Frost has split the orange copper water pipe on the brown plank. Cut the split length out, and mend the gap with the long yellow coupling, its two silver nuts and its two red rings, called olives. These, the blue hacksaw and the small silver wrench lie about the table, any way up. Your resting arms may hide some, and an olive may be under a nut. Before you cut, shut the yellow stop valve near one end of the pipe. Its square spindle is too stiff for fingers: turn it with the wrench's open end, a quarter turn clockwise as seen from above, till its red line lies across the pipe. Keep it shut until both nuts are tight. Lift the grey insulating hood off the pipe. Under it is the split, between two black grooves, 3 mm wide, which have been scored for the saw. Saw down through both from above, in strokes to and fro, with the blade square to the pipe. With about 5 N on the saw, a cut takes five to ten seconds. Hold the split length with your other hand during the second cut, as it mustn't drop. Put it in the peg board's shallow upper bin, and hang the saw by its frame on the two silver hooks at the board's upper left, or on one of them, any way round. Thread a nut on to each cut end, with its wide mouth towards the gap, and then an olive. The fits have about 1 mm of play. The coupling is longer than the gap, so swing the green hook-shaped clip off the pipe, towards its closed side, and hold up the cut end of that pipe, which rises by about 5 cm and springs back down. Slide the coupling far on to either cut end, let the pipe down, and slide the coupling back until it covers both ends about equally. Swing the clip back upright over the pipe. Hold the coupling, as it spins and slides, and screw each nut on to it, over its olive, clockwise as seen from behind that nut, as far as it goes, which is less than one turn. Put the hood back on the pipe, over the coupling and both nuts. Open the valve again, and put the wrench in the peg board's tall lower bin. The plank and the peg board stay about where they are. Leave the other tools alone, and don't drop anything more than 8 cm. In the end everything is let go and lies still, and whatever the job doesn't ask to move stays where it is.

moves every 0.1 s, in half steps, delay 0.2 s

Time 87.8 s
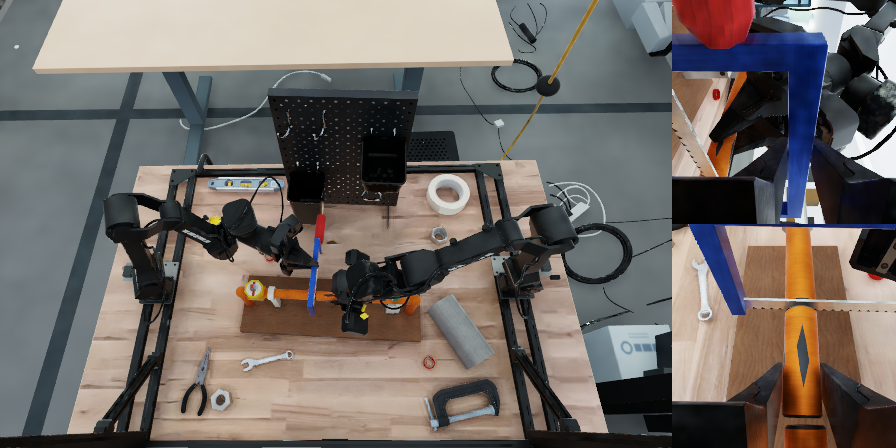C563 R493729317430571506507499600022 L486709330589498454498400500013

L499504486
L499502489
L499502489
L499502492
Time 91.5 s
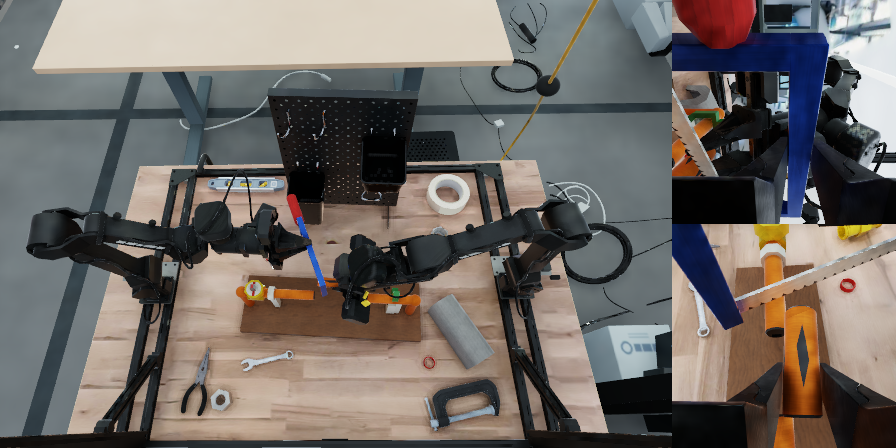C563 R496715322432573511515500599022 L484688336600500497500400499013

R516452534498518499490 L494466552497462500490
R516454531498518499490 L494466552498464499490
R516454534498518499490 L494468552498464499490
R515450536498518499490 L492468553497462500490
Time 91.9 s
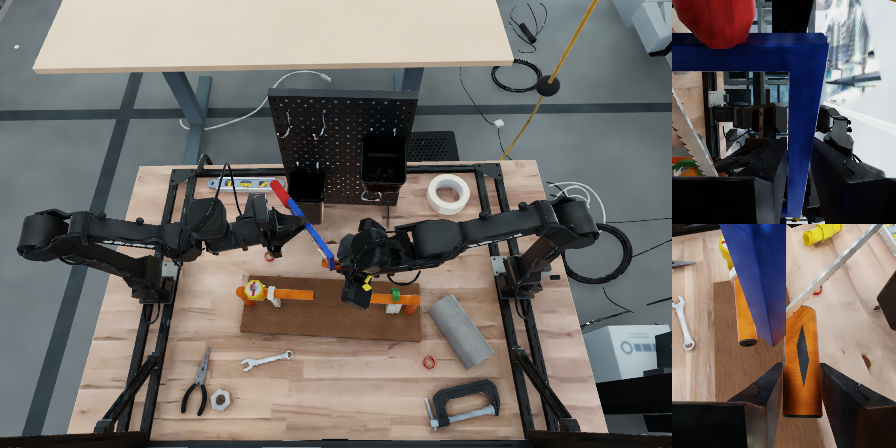C563 R499706329435574519527500596022 L483681346597500523500400500013

R515454536498518499490 L491468552497462500490
R516454534498518499490 L491468552500464500490
R516454534500518497490 L494468552500464500490
R516452534500520497490 L494470552499464502490
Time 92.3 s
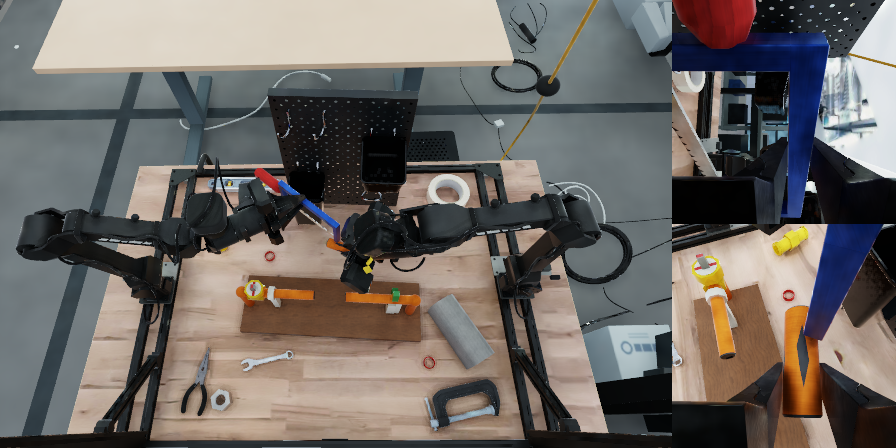C563 R502696336438574526539500592022 L481674356588500547500400500013

R516454534498520499490 L492468553497462500490
R517454532498518499490 L491468552498464499490
R517454532498518499490 L489470551498464499490
R516452534498520499490 L491468549498464499490
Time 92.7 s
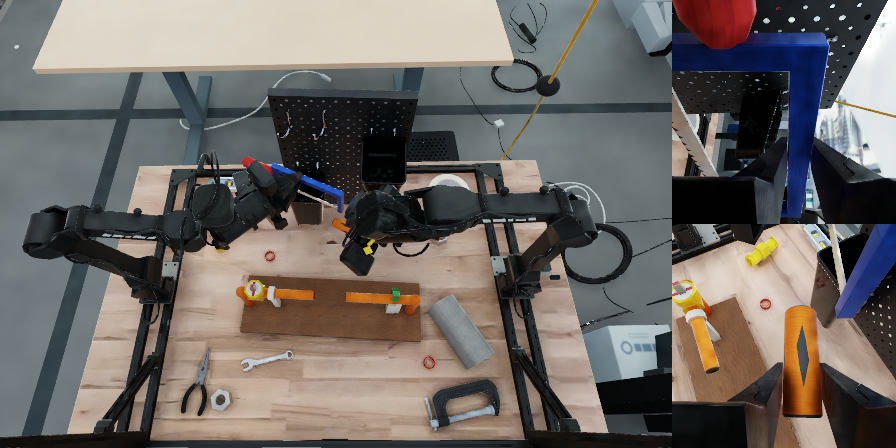C563 R505687342443575533551500586022 L480668367574501567501400500013

R516456534498520499490 L491466552498464499490
R515456533500520500490 L491468552500464500490
R513464529501516498490 L493476541500470500490
R511474522500512497490 L494480529500478500490
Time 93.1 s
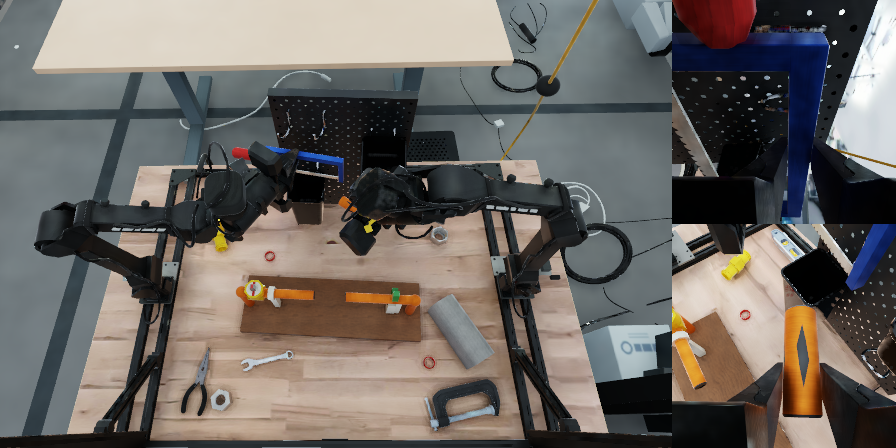C563 R508677349449576540562500578022 L478662377555500583500400500013

R509482520498510499490 L497492516499490502490
R509486523500510500490 L501498506
R511488525500510500490
R511488525501510498490
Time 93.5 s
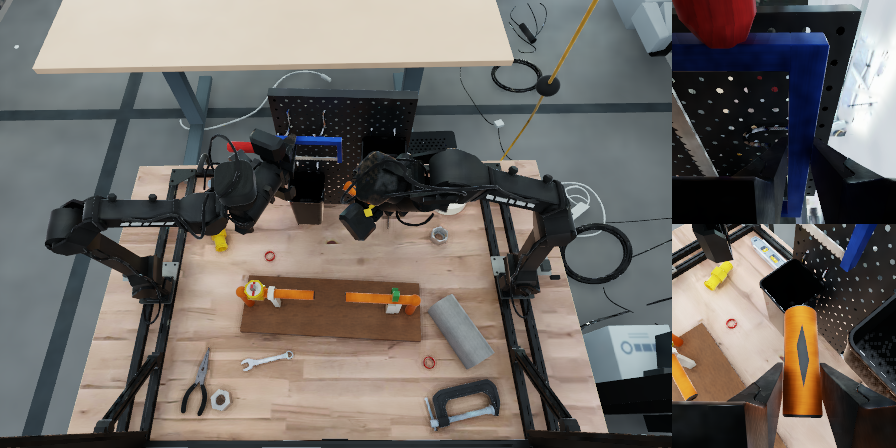C563 R510672354453577544569499573022 L477659382544501590501400500013

R511486525500510500490
R511488522500510500490
R512494523498510499490
R512498526498510499490
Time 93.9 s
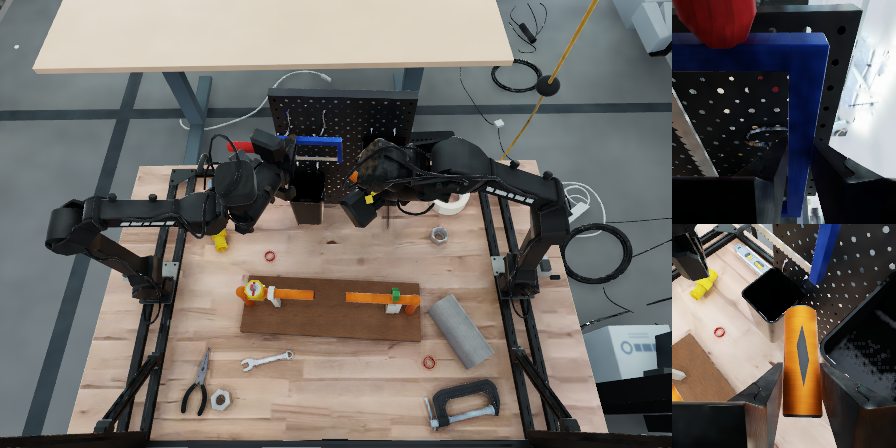C563 R512670359457576548574499568022 L477659382544501590501400500013

R514498530500510500490
R511498527500510500490
R511498527500510500490
R513498529500510500490
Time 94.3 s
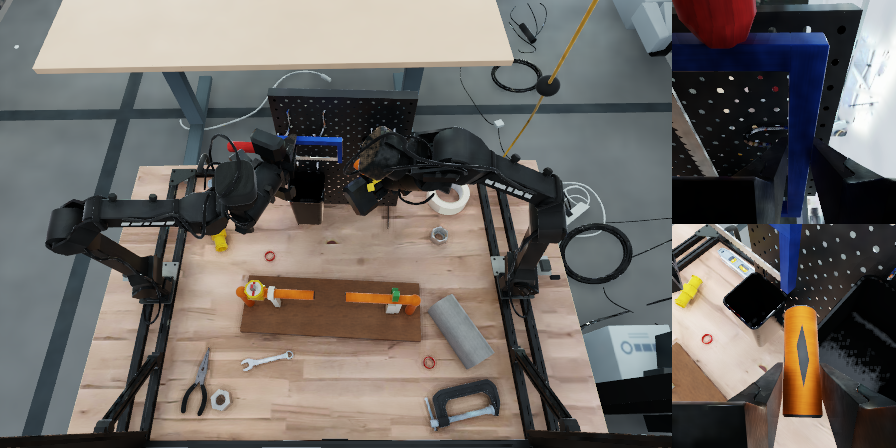C563 R515669364461577550578499563022 L477659382544501590501400500013

R512498526500508500490
R509500523501508498490
R506500515
R507498514500506500490
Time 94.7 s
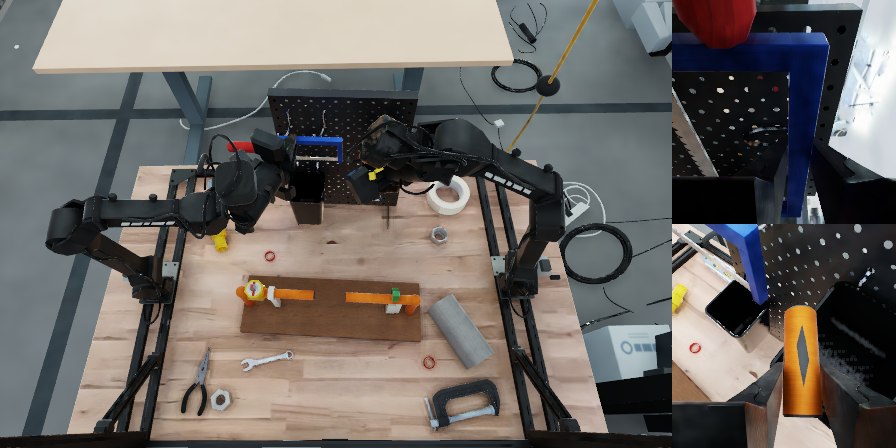C563 R518669369464577553582499558022 L477659382544501590501400500013

R507500516500506500490
R507498516500506500490
R506500515500506500490
R505498512
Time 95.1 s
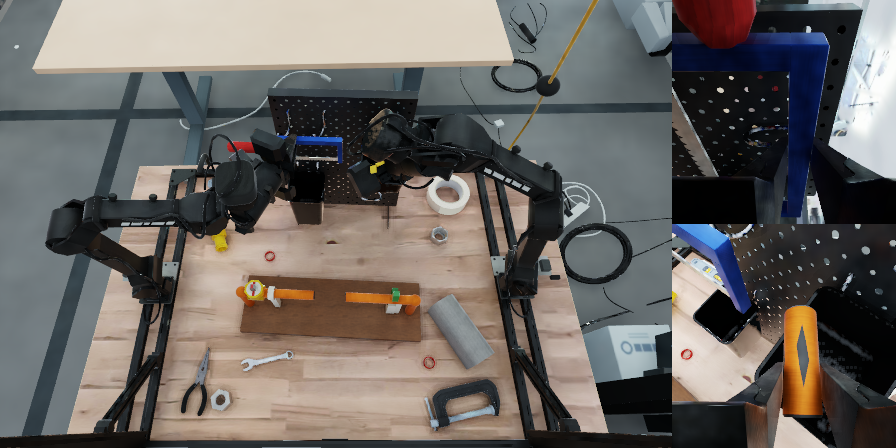C563 R519669372466577554584499554022 L477659382544501590501400500013

R504502508
R502502507500504500490
R504498508
R504500511500504500490
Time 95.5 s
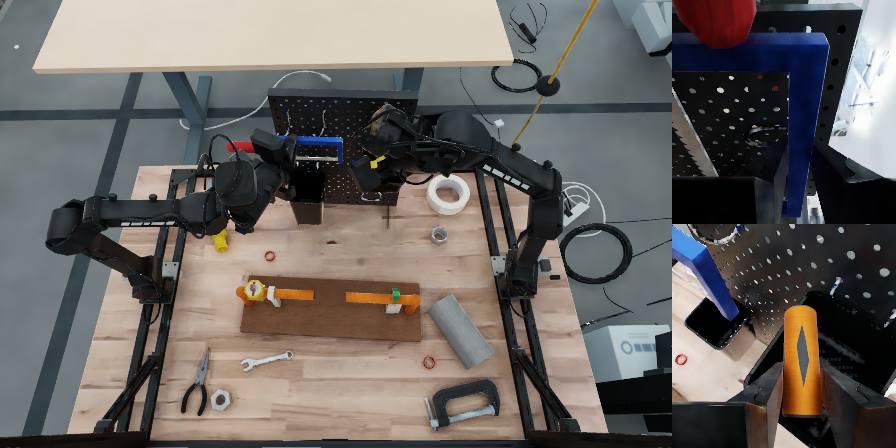C563 R520669374468577555585499552022 L477659382544501590501400500013

R505500509
R502500507500502500490
R504500508501504498490
R503498505
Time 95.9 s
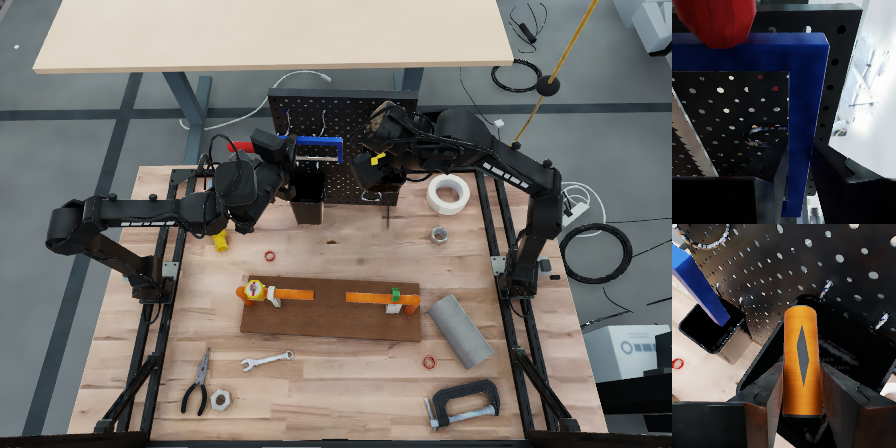C563 R521669376469577556587499550022 L477659382544501590501400500013

R503500505
R502502507498502499490
R504498508
R504498508500504500490
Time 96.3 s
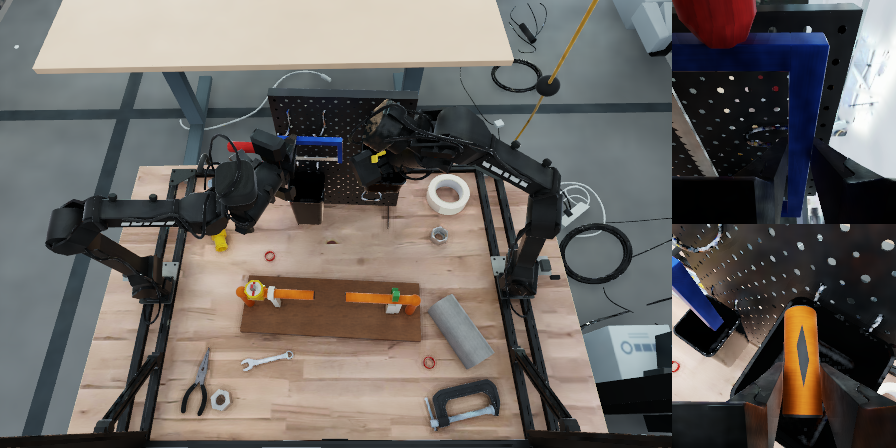C563 R521669377470577556588498548022 L477659382544501590501400500013

R504500508
R504500508
R502500507500502500490
R502500504
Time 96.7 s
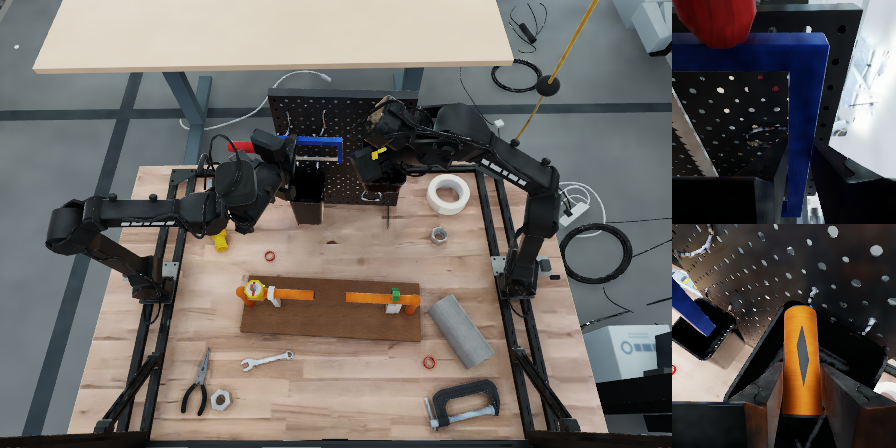C563 R522669379472577557588498547022 L477659382544501590501400500013

hold
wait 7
R500508500 L501500511
R500512500 L502498525
R499516502 L506498531
